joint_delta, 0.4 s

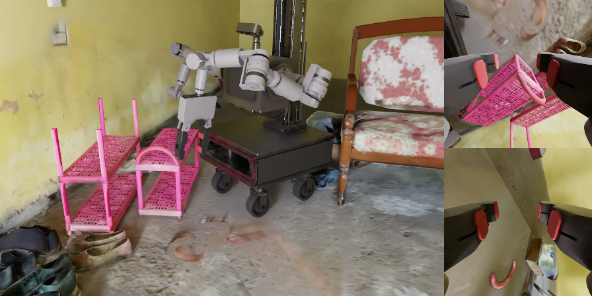R joints -58 -7 -10 -95 66 81 100, -290 -854 280, -80 -38 -47, -55 15 82, 106. L joints -30 95 22 -64 53 -73 22, 405 38 387, 10 -15 -98, 99 8 9, 106. Camera 1239 1547 1042, -52 -78 -34, -83 56 0

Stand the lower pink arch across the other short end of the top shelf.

R434657404497404508290499
